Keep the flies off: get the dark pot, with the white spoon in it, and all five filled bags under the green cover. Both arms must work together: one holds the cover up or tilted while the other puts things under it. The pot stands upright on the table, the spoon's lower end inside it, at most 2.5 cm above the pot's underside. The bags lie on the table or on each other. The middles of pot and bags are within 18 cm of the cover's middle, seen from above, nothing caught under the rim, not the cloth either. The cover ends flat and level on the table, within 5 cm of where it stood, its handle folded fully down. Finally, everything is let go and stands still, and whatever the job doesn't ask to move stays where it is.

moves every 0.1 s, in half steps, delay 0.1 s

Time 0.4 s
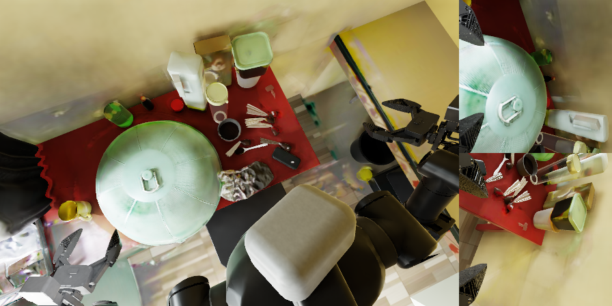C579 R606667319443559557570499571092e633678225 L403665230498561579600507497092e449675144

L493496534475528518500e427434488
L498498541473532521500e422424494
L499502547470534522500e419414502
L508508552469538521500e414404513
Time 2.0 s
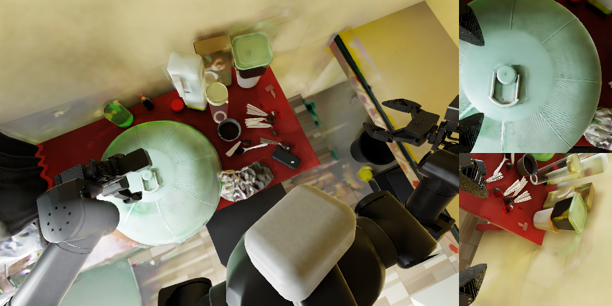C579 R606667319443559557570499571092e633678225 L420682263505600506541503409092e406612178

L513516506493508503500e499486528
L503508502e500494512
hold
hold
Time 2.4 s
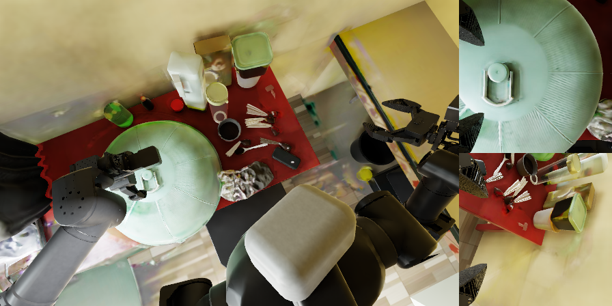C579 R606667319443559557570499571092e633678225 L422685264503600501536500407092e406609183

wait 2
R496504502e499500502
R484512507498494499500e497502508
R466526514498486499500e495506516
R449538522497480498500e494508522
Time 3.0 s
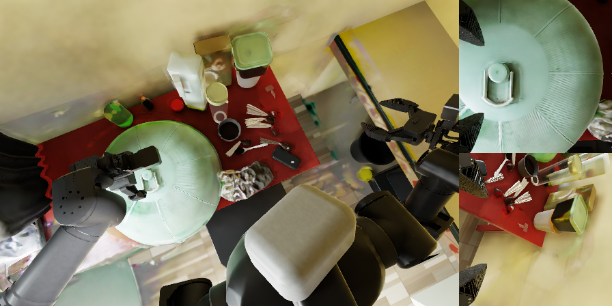C579 R604669320442560556568499573092e633679226 L422685264503600501536500407092e406609183

R430550525494474499500e491510530
R416560526495468497500e488512535
R399570522495464497500e485512535
R387578515494460494500e484512537
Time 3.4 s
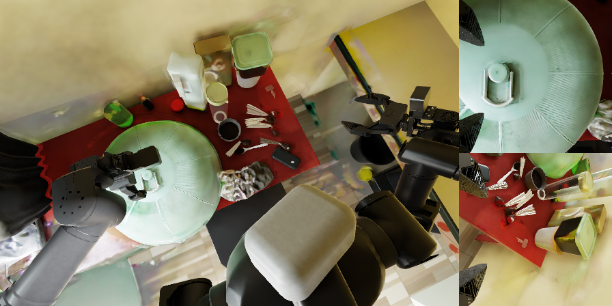C579 R590679325434563542553499585092e631681232 L422685264503600501536500407092e406609183

R379582502494458494500e483512539
R370586490495456492500e480512537
R368588477495454492500e480512537
R371588465497452493500e479510534
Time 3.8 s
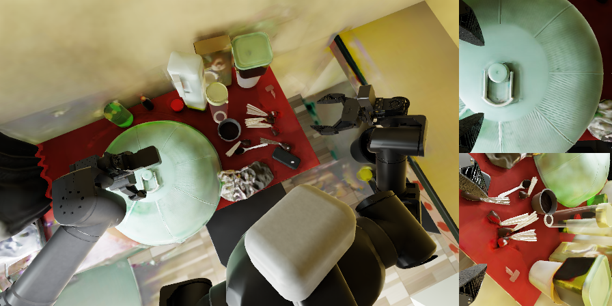C579 R566696325428567519525499597092e627683239 L422685264503600501536500407092e406609183

R381586452498454492500e481508531
R391580444498458492500e483506527
R404572438500460493500e484506523
R422566440499466494500e486504519
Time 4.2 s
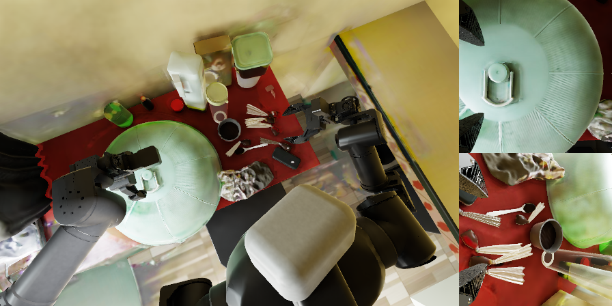C579 R543712316430571496494499600092e623685245 L422685264503600501536500407092e406609183

R439554446499472494500e489504517
R457540459500478496500e492502514
R475524475499486497500e495502509
R492512490e498500503
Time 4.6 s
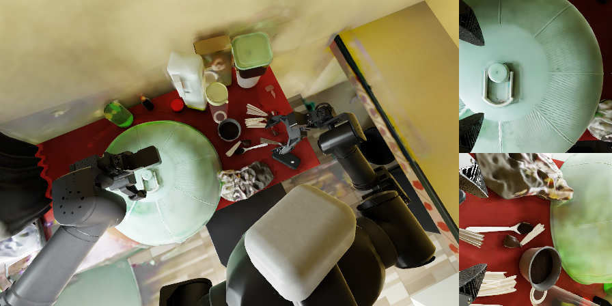C579 R531722306434573484476500597092e621685247 L422685264503600501536500407092e406609183

hold
hold
hold
hold
R496510500500500500460 L499510502500500500464
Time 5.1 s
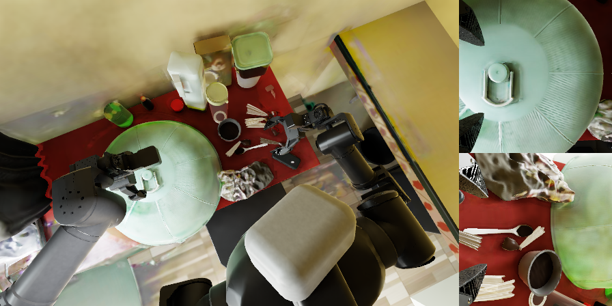C579 R531723305434573482475501597092e621686248 L422685264503600501536500407092e406609183

R491522499500502500460 L498518503500502500464
R488528497500502500460 L500526500498502499469
R487528494500500500460 L497526501498500499485
R488528493499500502470 L497526501
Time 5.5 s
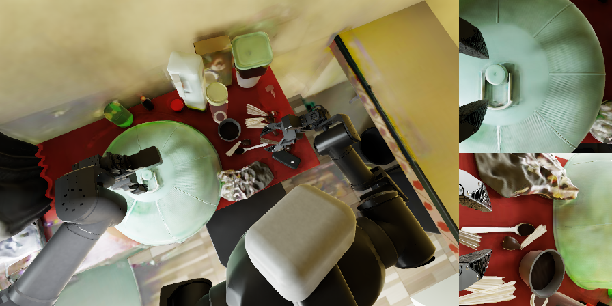C579 R529726306434574483475500597051e620686247 L422688265503600502535500406058e406610184

R491522495499500502480 L498518499
R491524495498500499491e502498501 L500518500
R489526495e500500500 L499522502
R489528495 L498526499
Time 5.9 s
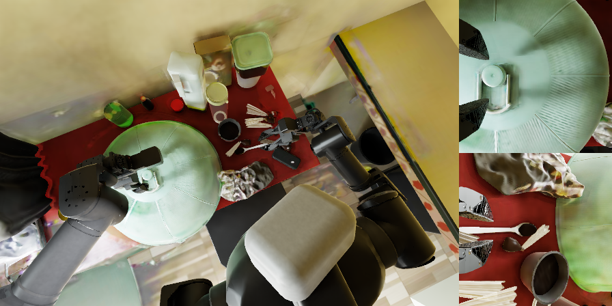C579 R527731305434574483475500597027e619687247 L421692266503600502535500406057e405611185

R489528495 L498526499
R488526497 L499526502
R490520496 L500520500
R494508499499502502473 L499510497497500501460
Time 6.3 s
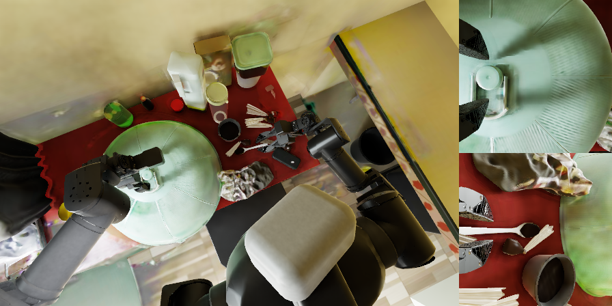C579 R525737304435574483475500597027e618687246 L421696266503600501535500406057e405611186

R498502499502502501473 L501504498499500502460
R500500500500500500481 L501502498500500500460
R500500500500500500493 L502502497498500499464
R500500500500500500493 L502502497498500499464
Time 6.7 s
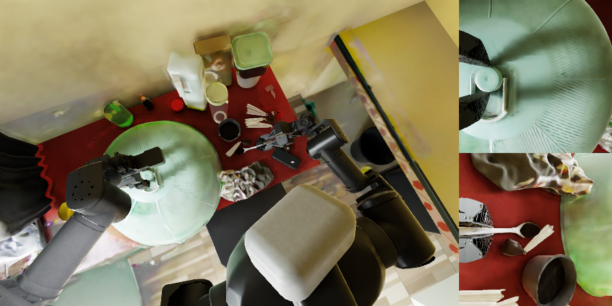C579 R525737304434573483475500597008e618688246 L421697267503600501535500406037e405611187

R500500500500500500493 L502502497498500499464
R499494490 L502502497
R501486479 L502502497
R500488481 L502502497
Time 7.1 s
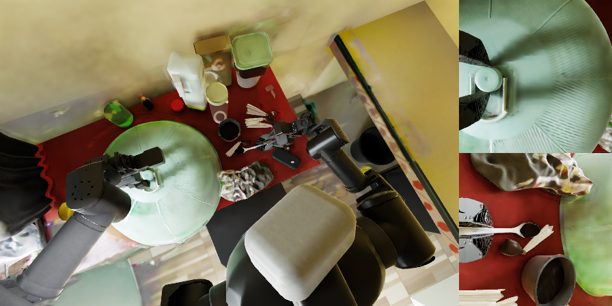C579 R525737303434574483475500597008e618688246 L421697267503600501535500406037e405611187

R499486497 L502502497
R497478508 L502502497
R494470513 L502502497
R493468512
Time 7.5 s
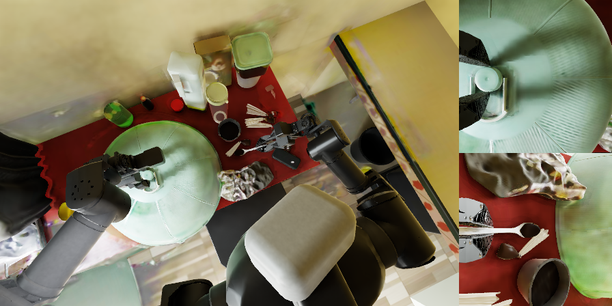C579 R524733302435574483475501597008e618687246 L421697267503600501535500406037e405611187

R494468510
R495474509
R495474509
R495472509
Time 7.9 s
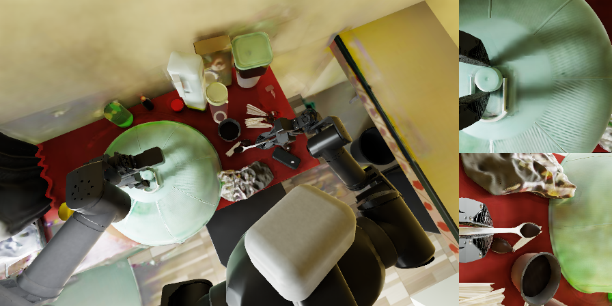C579 R523728304434574483475500597008e617687248 L421697267503600501535500406037e405611187

R492470509
R493474507
R493476507
R494478506
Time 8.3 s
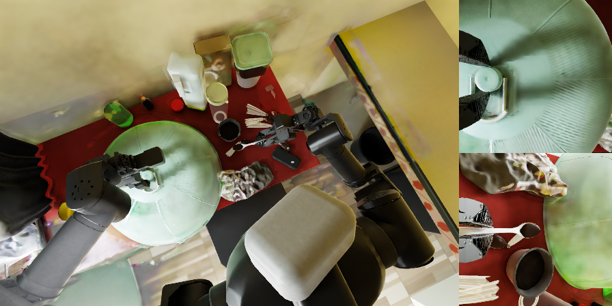C579 R522723305434574483475500597008e617687251 L421697267503600501535500406037e405611187

R497480505
R497482505e509490515
R497484505e510490518
R495484504
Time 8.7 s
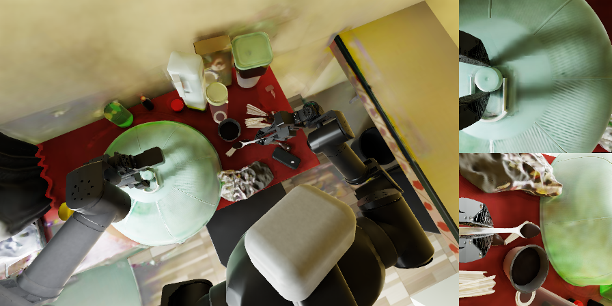C579 R522720306434574483475500597008e617686254 L421697267503600501535500406037e405611187

R494486501
R496486502
R496488502
R496488502
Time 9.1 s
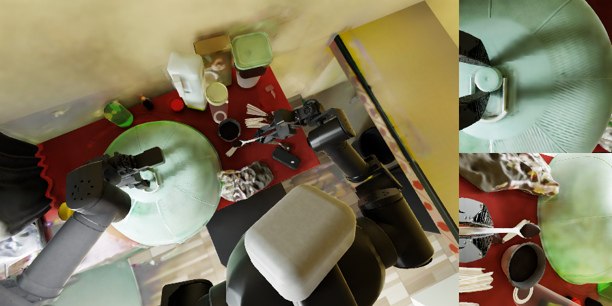C579 R521717307435574483475500597008e617685256 L421697267503600501535500406037e405611187

R497490501e510490511
R497490501e512490512
R499492502
R497492501
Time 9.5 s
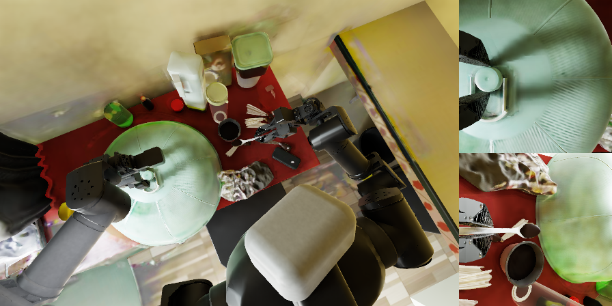C579 R521716308435574483475500597008e618684258 L421697267503600501535500406037e405611187

R497492501
R497492498
R497492498
R498494499
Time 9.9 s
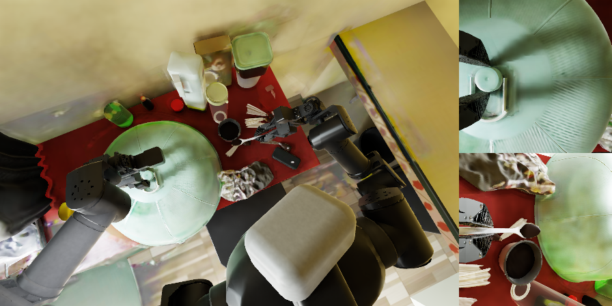C579 R521715308434574483475500597008e618684259 L421697267503600501535500406037e405611187

R497494501
R497494501
R498494499e509492508
R498494499e511490509
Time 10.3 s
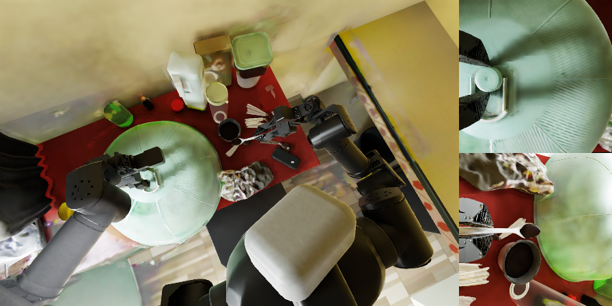C579 R520714308434574483475500597008e618684260 L421697267503600501535500406037e405611187

R499492502
R497492501
R498494499
R499496497
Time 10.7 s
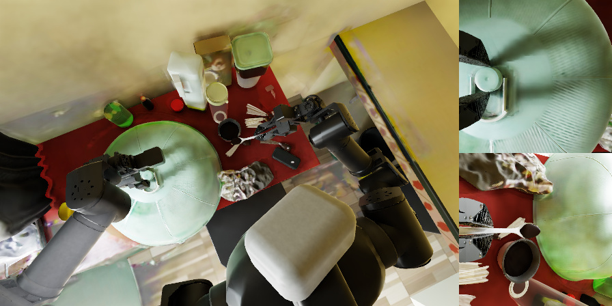C579 R520713309434574483475500597007e618682261 L421697267503600501535500406037e405611187

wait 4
R496500500e496500502
R484498499498496499493e488500516
R466496498498492496493e475496536
R452494501500490493493e462490554
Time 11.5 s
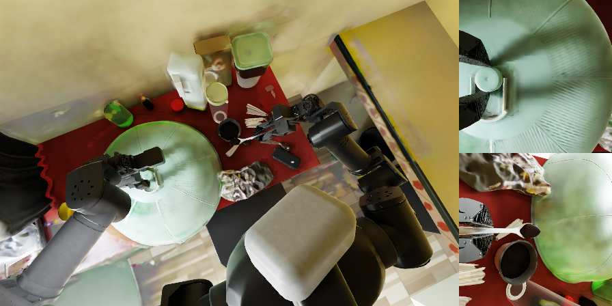C579 R518712308435574481474501596007e617682264 L421697267503600501535500406037e405611187

R445490501500486488493e453482568
R444488503502484485493e446472580
R447488510504484482493e443460585
R456488515508486476493e443450585
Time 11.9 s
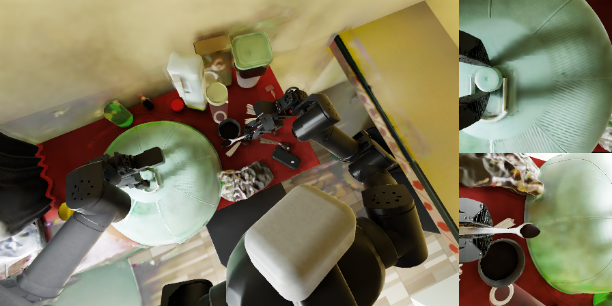C579 R508710308444579475465504594007e608677277 L421697267503600501535500406037e405611187

R468488525512488472493e441438584
R479484534515490472493e445430577
R492484547516496470493e451426568
R502482553519500469493e457424558
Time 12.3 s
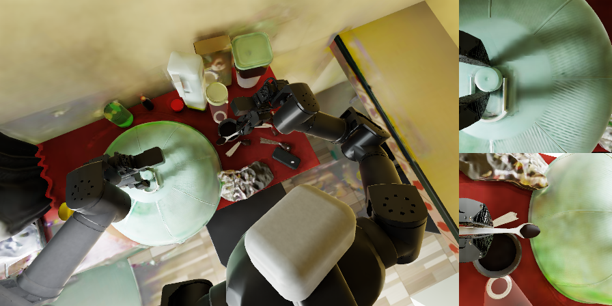C579 R503708313462590478460505591007e597666292 L421697267503600501535500406037e405611187

R510480556520502472493e465428549
R512478552518504478493e475438536
R513482543514504485493e483452524
R509488527508502491493e491470515
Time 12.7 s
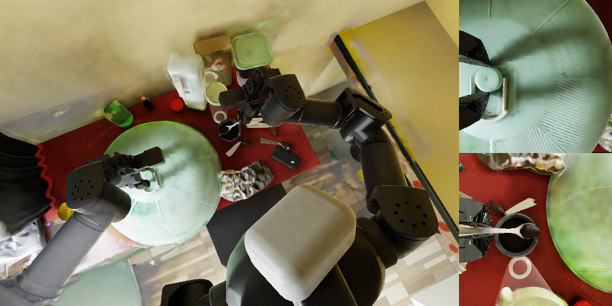C579 R505704323478597489462501593007e591653301 L421697266503600501535500406037e405611187

R506496513503502495493e494486506
R502500504
hold
hold
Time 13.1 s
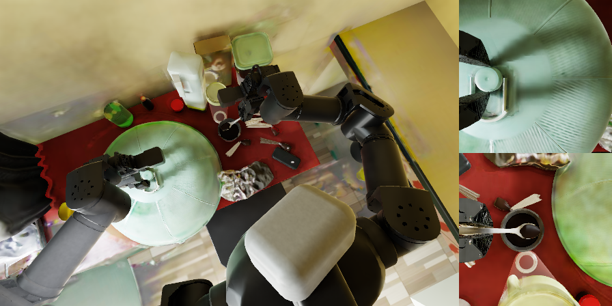C579 R506703325481598492463501593007e590650303 L421697266503600501535500406037e405611187

hold
R499514502 L496494500
R499526502502500497493 L491486499
R501532498 L486478500
R499532497502500497493e498492503 L481474507
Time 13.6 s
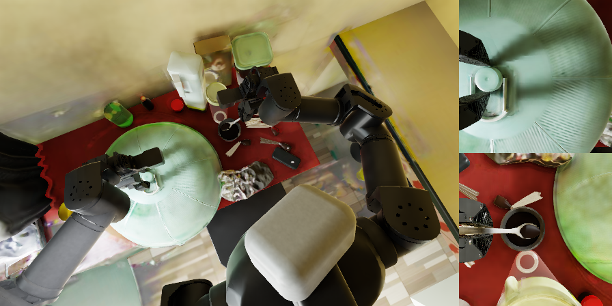C579 R506706325482598493463500593007e589650303 L421696265504600498535497406037e405611186

R501534498501500494493e497490505 L478472512508498503490
R503530502501498494493 L479468515510500504490
R501522503 L482472515507500504490
R500524500502500497493 L488470516507500504490
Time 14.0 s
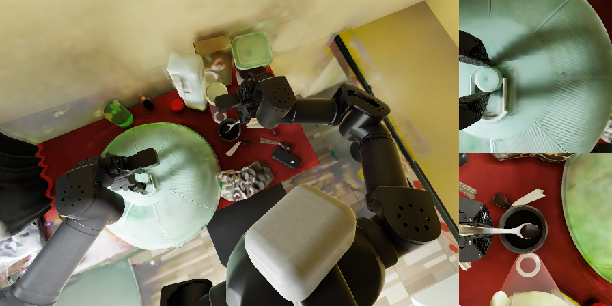C579 R506712325485599494463500593007e588650303 L419693264505600499535497406037e405612184

R500528500 L488462516507500504490
R500532496500500496493 L489456517507500504490
R501532498e494502499 L491454518507500504490
R499530497502500497493 L491454518507500504490
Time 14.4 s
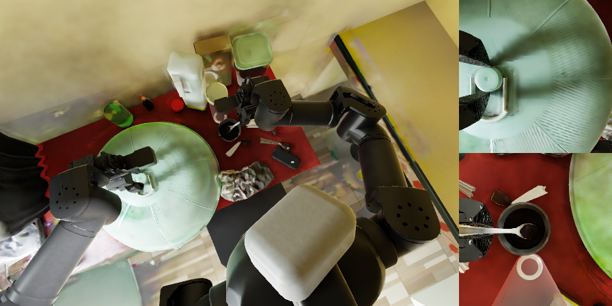C579 R506717325487599495463500593007e587652302 L419689263505600498536496407037e405611183

R503526499 L491456518507500504490
R500524500502500497493 L490458520507500504490
R500518500 L490468520508500503490
R499510497501498498519 L490478520510500504490
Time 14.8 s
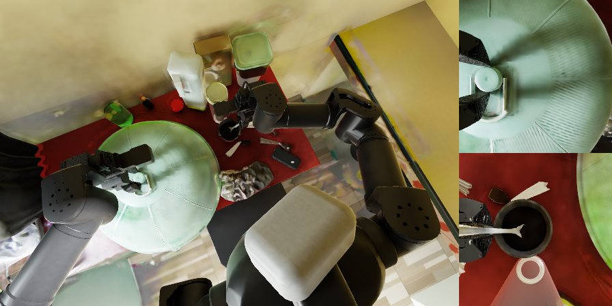C579 R506721325489599496463500593007e586652302 L419684264505600498536496407037e406609183

R500504500500498500519 L491484515507500504490
R500502500500500500516 L491486515507500504490
R500502500500500500507 L492486516507500504490
L492486516507500504490
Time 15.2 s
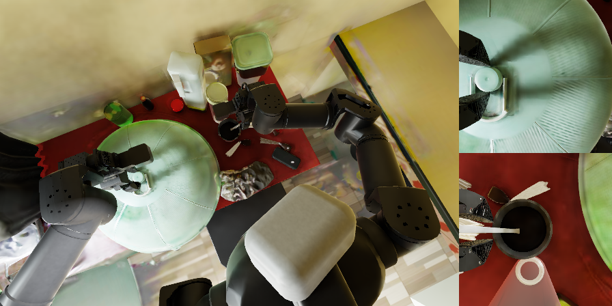C579 R506722325489599496463499593024e586653302 L419683264505600498536497407037e406609183

L492486516507502504490
L492486516507502504490
L492486516507500504490
R502490497 L492478516507500504490
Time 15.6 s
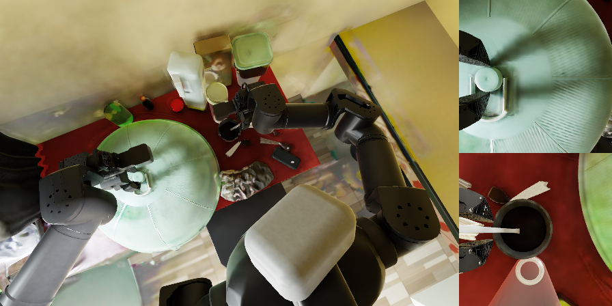C579 R506722325489599496463499593025e586652302 L418683264505600498536497407037e406609183

R504478493 L493468515507500504490
R503470492 L492462516507502504490
R501468494 L491462518507502504490
R504468493 L491462518507500504490
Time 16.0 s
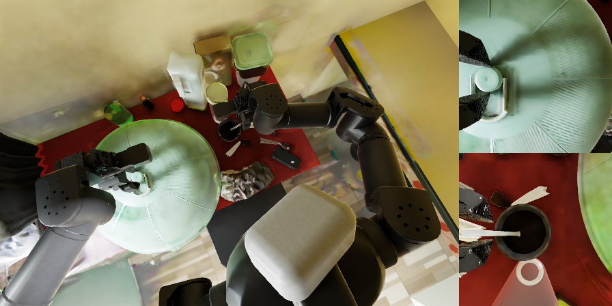C579 R506718324489599496463500593025e586651303 L419680264505600498535496407037e406609183

R503470495 L491462518507500504490
R503470495 L489462517508500503490
R502482497 L489472517508500503490
R500492500 L491480515507500504490
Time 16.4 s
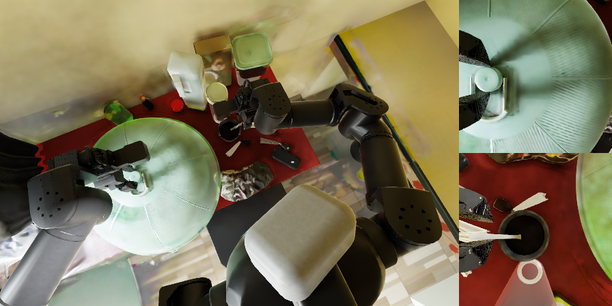C579 R507713322489599496463500593025e587648304 L419676264505600498535496406037e406608183

L492484514507500504490
L492484514507500504490
L493486515507500504490
L493486515507500504490
L493486515507500504490
